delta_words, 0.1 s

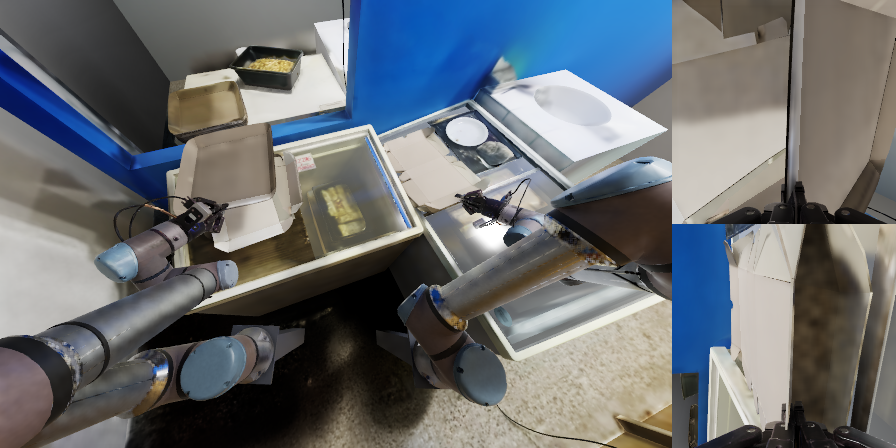R 549 713 505, -59 39 71, 24 92 -30, 2. L -395 549 355, 26 51 82, -18 -81 56, 3. Camera 749, -1 89 46, 100 1 0

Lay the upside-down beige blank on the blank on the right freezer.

R left 1 down 9 near 1 tipaway 0 close 2 L right 0 close 3
